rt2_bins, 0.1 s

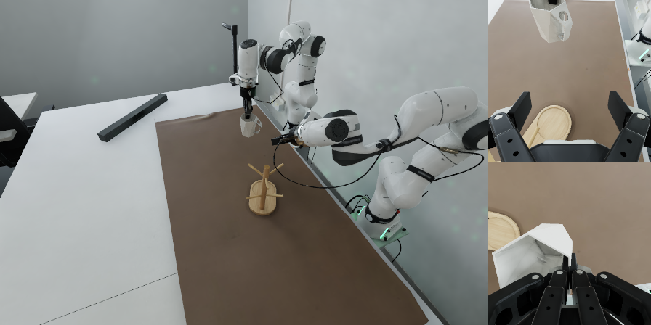R 466 -142 307, 1 -1 -100, -18 -98 1, 4. L 405 117 335, 6 -78 -62, -100 -8 0, 88. Camera 840 846 953, -25 -70 -67, -94 34 0

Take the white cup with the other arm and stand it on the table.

0 123 137 130 128 128 114 255 128 128 128 128 128 128 0
